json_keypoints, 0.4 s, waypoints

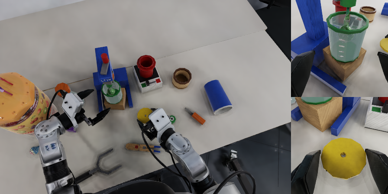R 283 -94 39, 86 30 -41, 32 -95 -3, 57. L 366 38 98, 36 -90 -24, -93 -37 0, 80. Camera 90 -20 680, 37 -14 -92, -35 -94 0
{"right": {"points": [179.3, -130.0, 88.5, 270.1, -57.1, 40.3, 295.0, -130.3, 38.4]}, "left": {"points": [322.9, 146.8, 126.6, 319.3, 19.8, 98.3, 412.6, 57.0, 97.9]}}

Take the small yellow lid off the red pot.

{"right": {"points": [175.7, -123.7, 87.9, 267.9, -54.8, 40.5, 289.9, -117.4, 38.5]}, "left": {"points": [321.9, 146.3, 127.4, 319.6, 19.3, 99.1, 412.7, 57.6, 98.8]}}
